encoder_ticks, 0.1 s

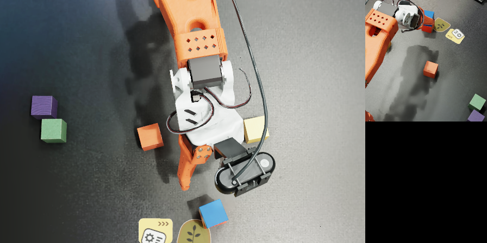R joints -14 6 -5 56 -72, 284 65 90, 54 14 -83, -45 88 -15, 44. Camera 355 48 707, -21 -4 -98, -8 100 -2
1889,2121,1986,2681,1232,44

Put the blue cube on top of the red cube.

1884,2061,2056,2656,1235,45
